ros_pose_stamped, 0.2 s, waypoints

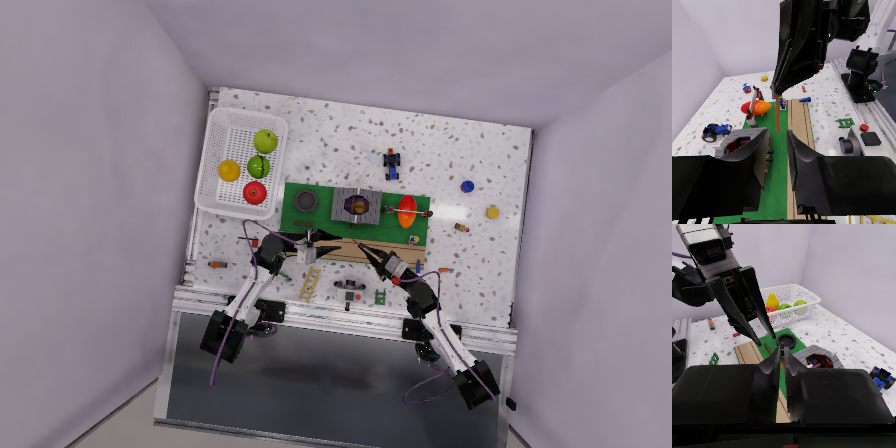R 261 -20 244, 48 87 11, 87 -48 2, 3. L 264 55 216, 7 -100 2, -98 -7 -17, 25. Camera 274 52 1429, 4 1 -100, 13 -99 -1
right_pose: {position: {x: 0.2607, y: -0.0198, z: 0.2436}, orientation: {x: -0.571, y: -0.346, z: -0.645, w: 0.371}}
right_gripper: {position: 0.0034}
left_pose: {position: {x: 0.2637, y: 0.0548, z: 0.2163}, orientation: {x: 0.469, y: -0.520, z: 0.562, w: 0.440}}
left_gripper: {position: 0.0252}

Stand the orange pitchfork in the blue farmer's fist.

right_gripper: {position: 0.0000}
left_pose: {position: {x: 0.2633, y: 0.0553, z: 0.2177}, orientation: {x: 0.467, y: -0.521, z: 0.563, w: 0.440}}
left_gripper: {position: 0.0249}
